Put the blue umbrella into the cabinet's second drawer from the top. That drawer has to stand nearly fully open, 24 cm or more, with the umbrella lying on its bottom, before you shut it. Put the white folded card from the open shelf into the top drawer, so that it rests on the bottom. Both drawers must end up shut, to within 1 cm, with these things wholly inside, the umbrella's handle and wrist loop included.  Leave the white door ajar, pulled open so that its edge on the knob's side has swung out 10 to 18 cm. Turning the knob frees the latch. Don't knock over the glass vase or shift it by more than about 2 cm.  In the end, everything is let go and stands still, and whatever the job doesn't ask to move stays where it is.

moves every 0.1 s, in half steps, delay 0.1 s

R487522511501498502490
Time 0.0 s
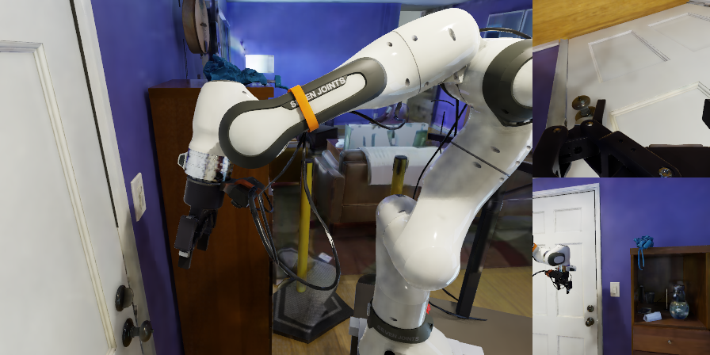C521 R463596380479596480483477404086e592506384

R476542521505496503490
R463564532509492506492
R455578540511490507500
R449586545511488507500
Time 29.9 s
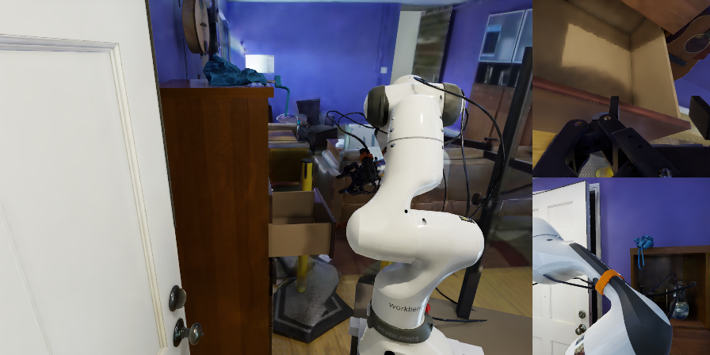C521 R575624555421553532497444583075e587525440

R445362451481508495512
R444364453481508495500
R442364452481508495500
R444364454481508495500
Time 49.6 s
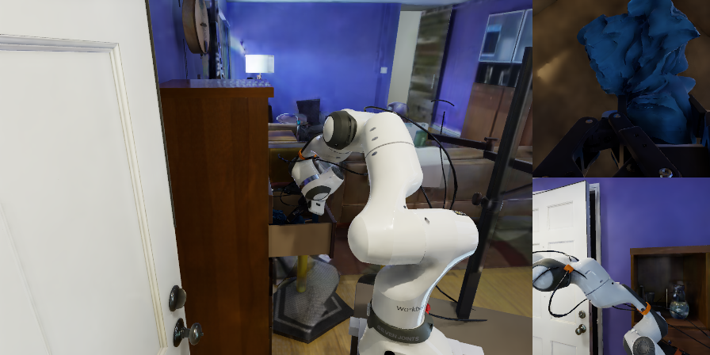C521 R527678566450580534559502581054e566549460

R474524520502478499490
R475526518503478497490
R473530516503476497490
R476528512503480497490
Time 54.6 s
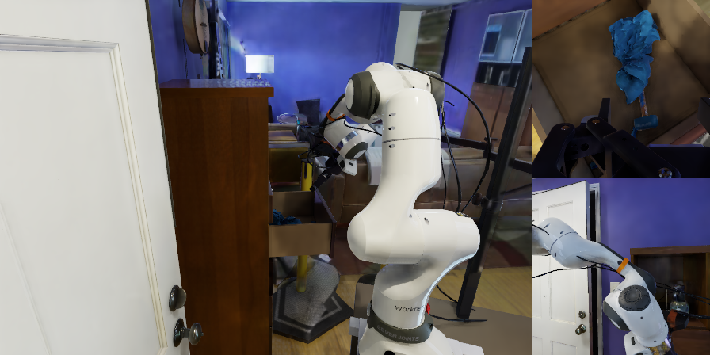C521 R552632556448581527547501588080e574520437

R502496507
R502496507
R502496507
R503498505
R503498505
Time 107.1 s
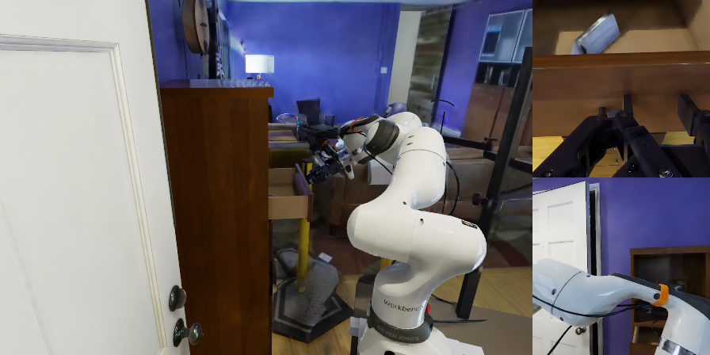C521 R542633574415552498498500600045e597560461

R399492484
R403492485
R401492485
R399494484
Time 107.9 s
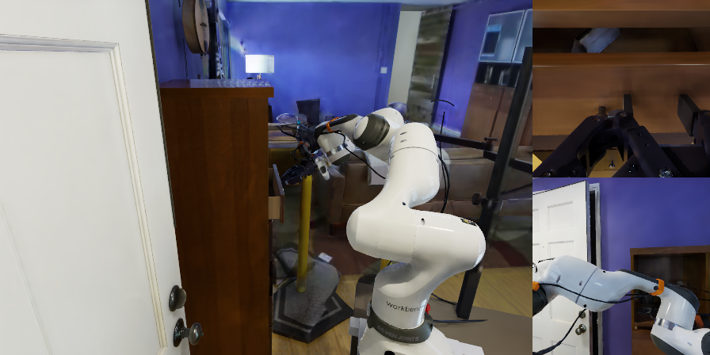C521 R515633572414552498497499600045e588556462

R449492489495506497500
R459492490495506497500
R466490489497506497500
R468490490497506497500
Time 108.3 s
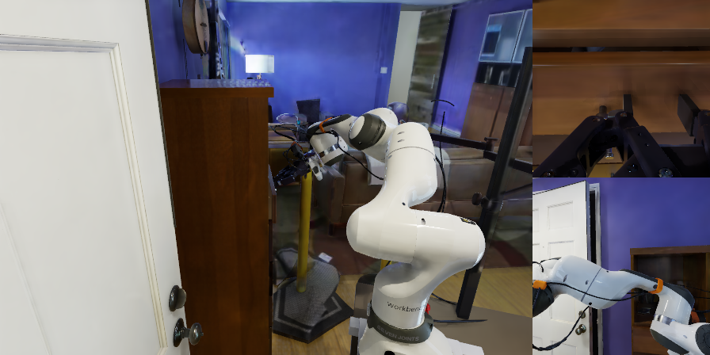C521 R508633572415552498496499600045e585556463

R470490490497506497500
R470490490497506497500
R468490490497506497500
R470490490495506497500
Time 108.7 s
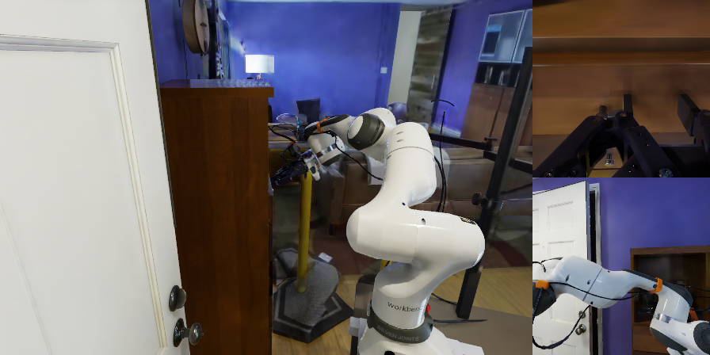C521 R505633572415552498496498600045e584556463

R475490492495506497500
R475490492495506497500
R473490491497506497500
R473490491497506497500
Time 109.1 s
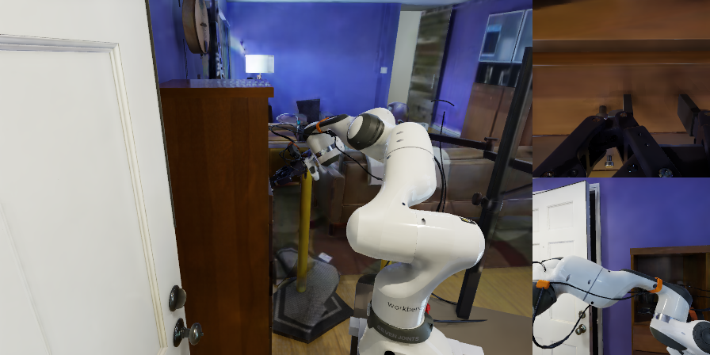C521 R505633572415552498497499600046e584556463

R473490491497506497500
R473490491497506497500
R473490491497506497500
R473490491497506497500
R473490491497506497500
R473490491497506497500
R493484488497506497500
R510476486497506497500
R537462483496506499500
R563450479496506499500
R566450476497504497500
R572434471
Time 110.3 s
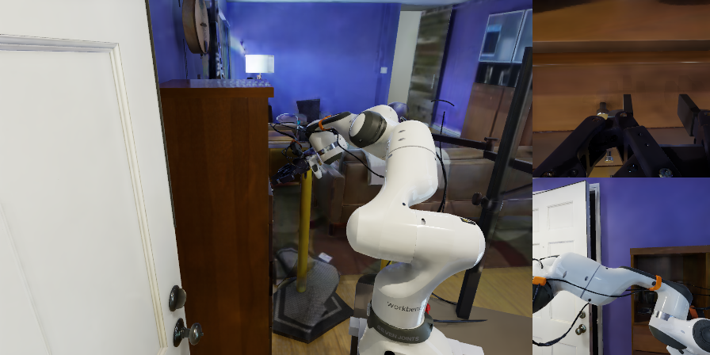C521 R509630572415552499498498600045e586553462

R570422468
R567406466
R567396466
R546422466494502499500
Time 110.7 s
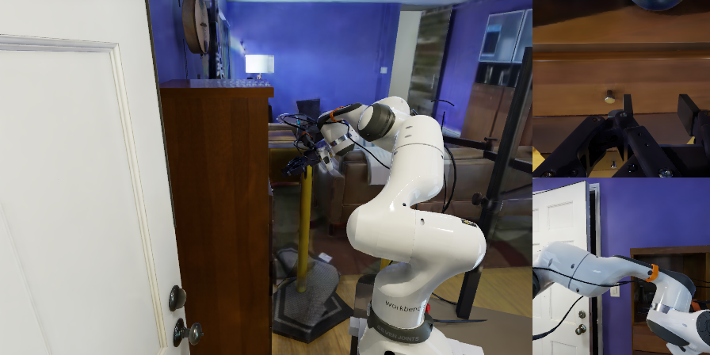C521 R521618571415552499498497600045e590547458

R524452471494504499500
R506482475492504498500
R495496478492504498500
R495498480494504499500
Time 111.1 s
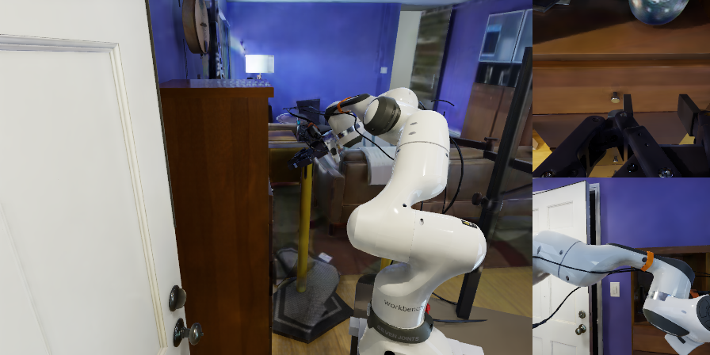C521 R525613569415552499498498600045e592543455

R498496485494504499500
R501492488
R503492495
R504496499
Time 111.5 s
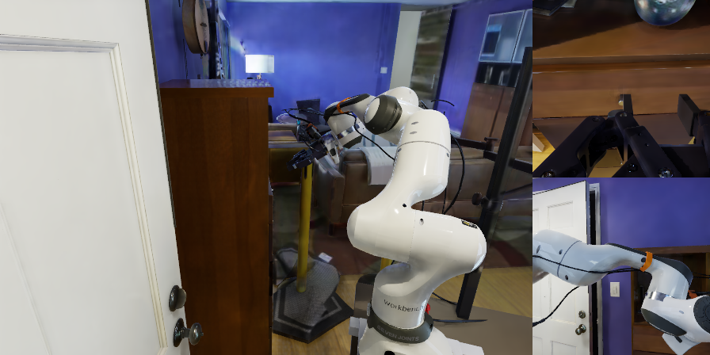C521 R524612567415552498498501600045e592542454

hold
hold
R500504502
R499502504
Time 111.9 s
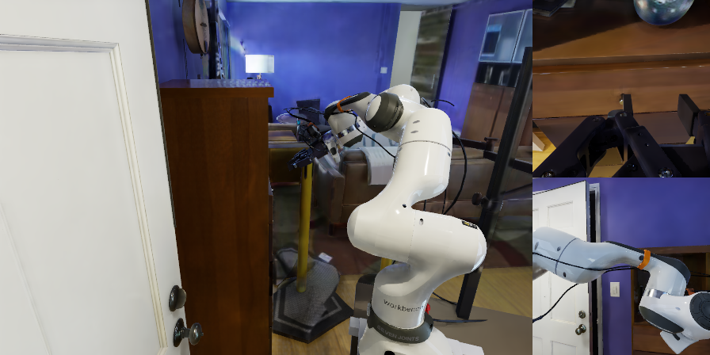C521 R525612567415553499499501600045e592540453

hold
hold
hold
hold
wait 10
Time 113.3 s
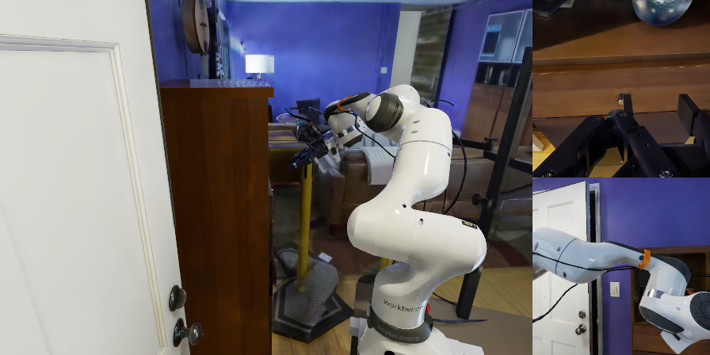C521 R525612567415553499500500600045e592541453

hold
hold
hold
hold
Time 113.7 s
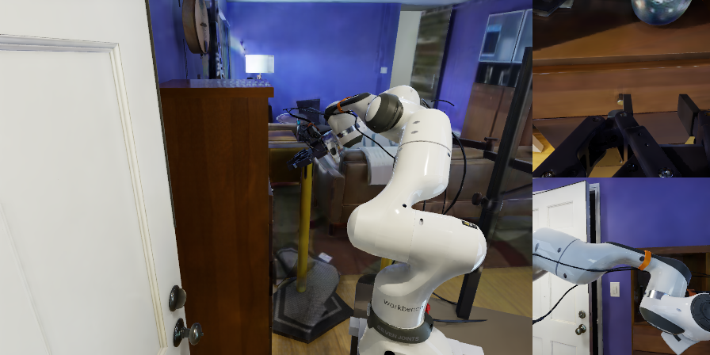C521 R525612567415552500500500600045e592541453

hold
hold
hold
hold
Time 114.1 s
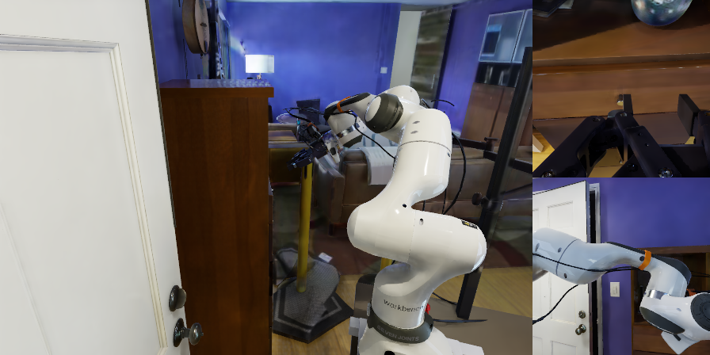C521 R524612567415552499500500600045e592541453

hold
hold
hold
hold
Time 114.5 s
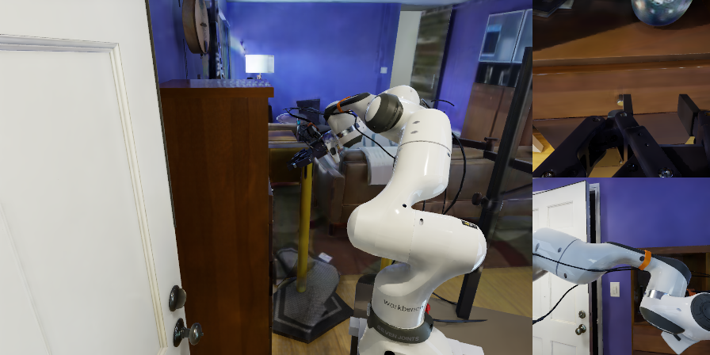C521 R524612567415552499500500600045e592541453

hold
hold
hold
hold
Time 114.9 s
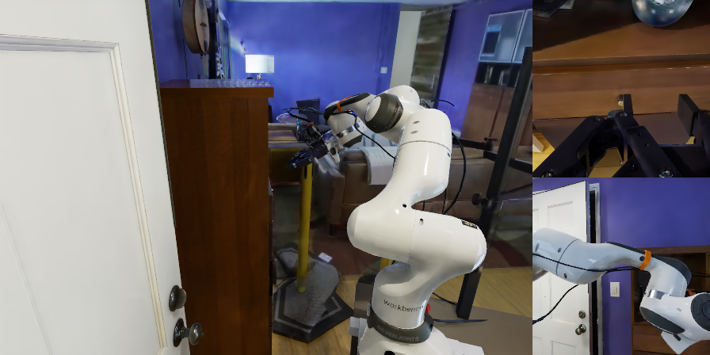C521 R524612567415552499499501600045e592541453

done
